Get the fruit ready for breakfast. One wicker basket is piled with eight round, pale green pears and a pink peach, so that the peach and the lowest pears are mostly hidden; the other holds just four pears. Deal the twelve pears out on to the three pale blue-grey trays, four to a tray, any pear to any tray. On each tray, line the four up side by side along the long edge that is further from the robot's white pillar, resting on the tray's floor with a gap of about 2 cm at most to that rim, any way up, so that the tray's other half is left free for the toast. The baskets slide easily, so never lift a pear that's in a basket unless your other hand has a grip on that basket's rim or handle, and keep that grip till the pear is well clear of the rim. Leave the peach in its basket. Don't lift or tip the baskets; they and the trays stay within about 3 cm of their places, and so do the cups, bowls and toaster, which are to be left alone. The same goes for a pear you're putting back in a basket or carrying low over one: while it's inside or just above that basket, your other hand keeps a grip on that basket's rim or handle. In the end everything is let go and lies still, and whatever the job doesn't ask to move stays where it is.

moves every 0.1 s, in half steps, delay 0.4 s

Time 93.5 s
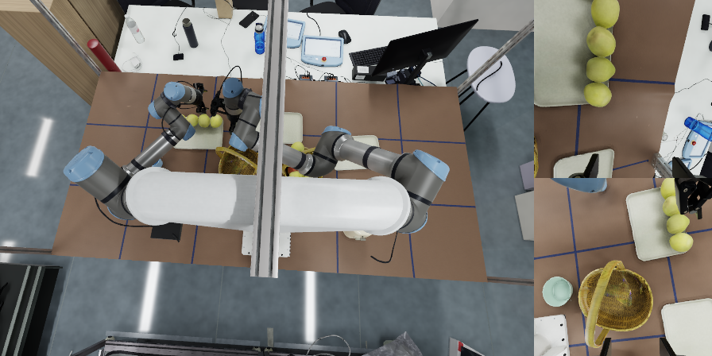C573 R466802402495600495520506598060 L424824456526587542494458591087

R497490507501498502500 L498486501
R497490507 L497486500501504502500
R497490507 L497486500
R497490507501498504500 L497486500
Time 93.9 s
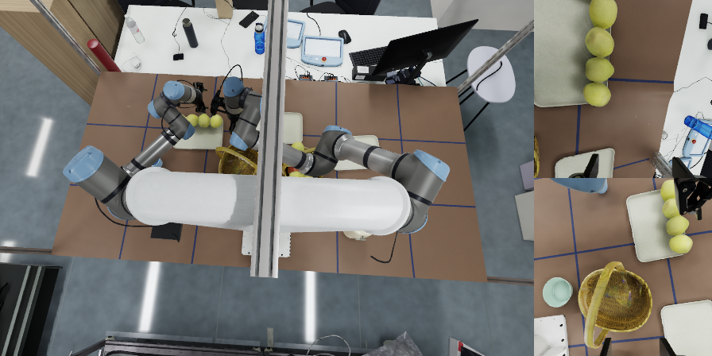C573 R466802403494600495519506598060 L425823456526587542495458591087

R496490508 L498486501
R497490507 L498486501
R497492507 L498486501500502500500
R499494506 L498488501
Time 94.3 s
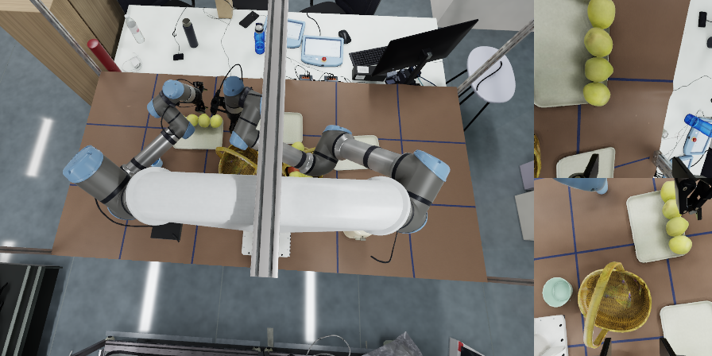C573 R466801403494600495519506598060 L425822456526587541497458591087

R500496503 L497490500
L497492500
L497494500
L498496501
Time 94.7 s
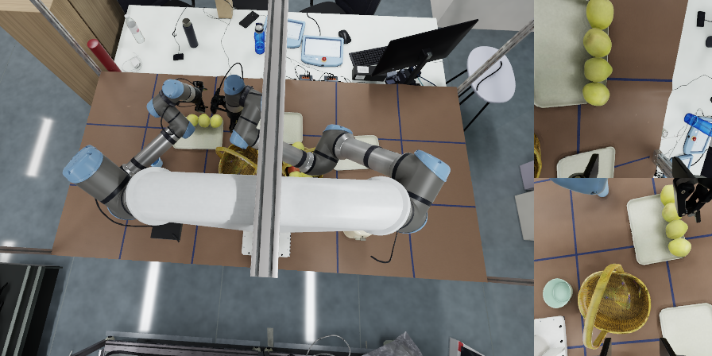C573 R466800404492600495518506598060 L425821456526587541497458591087

L498496501
hold
hold
hold
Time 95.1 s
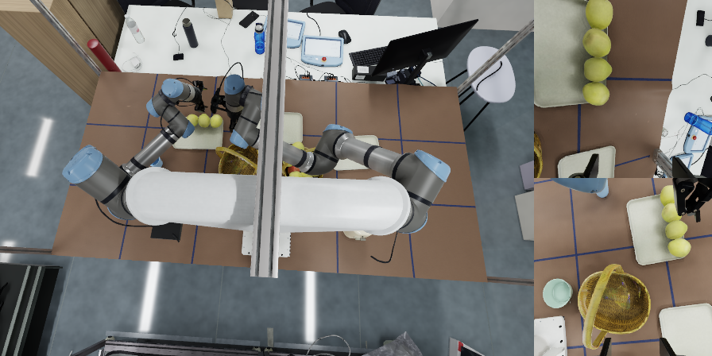C573 R466800404492600495518506598060 L424820456527587541498458591087

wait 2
R502504503
R505514511500498503500
R510532522500498507500
R521554537498498511500
R533576550497496517500
R546592563498496521500
R563606573497494527500
R585618580496492529500
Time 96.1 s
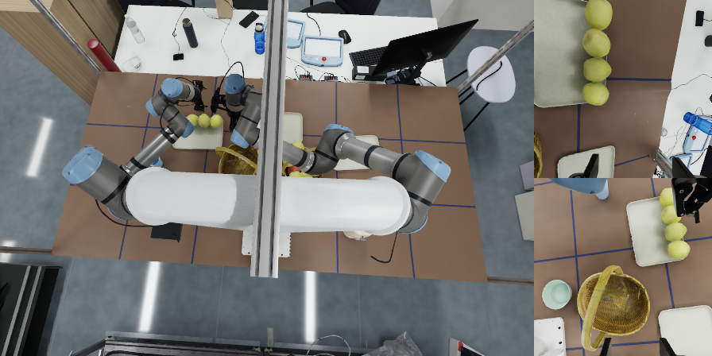C573 R466801405491599495518507598060 L424820456527587541498458591087

R606624582497490534500
R632626581498486536500
R656624574499484537500
R681618564500482539500
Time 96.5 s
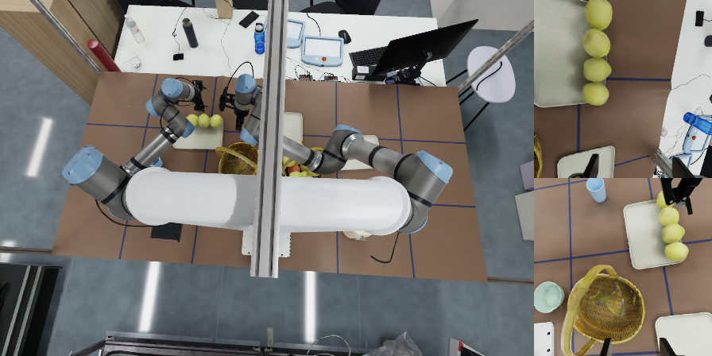C573 R470811413482598494515509598060 L424820456526587541498458591087

R705610550501480540500
R727598532501478540500
R747586511503476539500
R695562501502480530500
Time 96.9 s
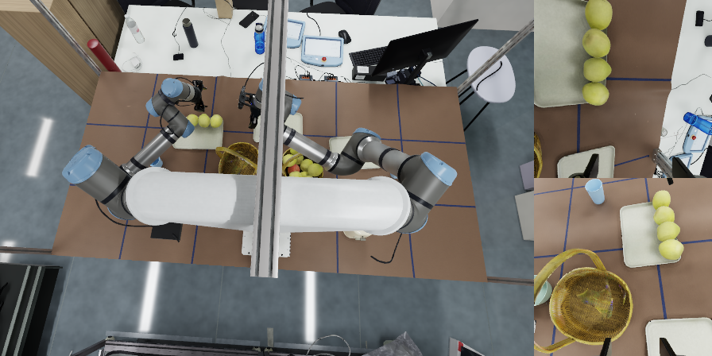C573 R484826423468594491509512599060 L424820456527587541498458591087

R706552484503480529500
R716544464503478529500
R740540445505476528500
R693530451503480522500
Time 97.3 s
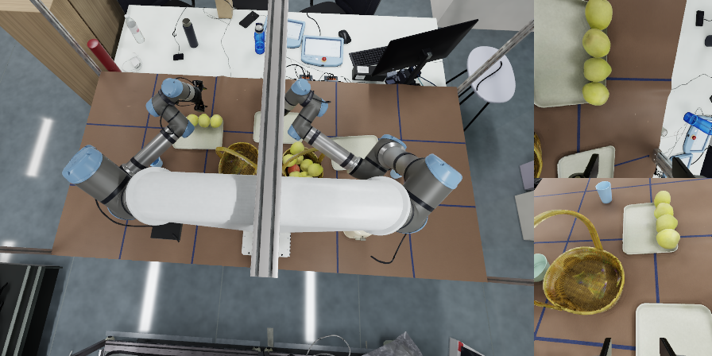C573 R509838428454588489498512599060 L424820456527587541498458591087

R701524436505478521500
R704520422505478521500
R717516405506476523500
R720512393506476523500
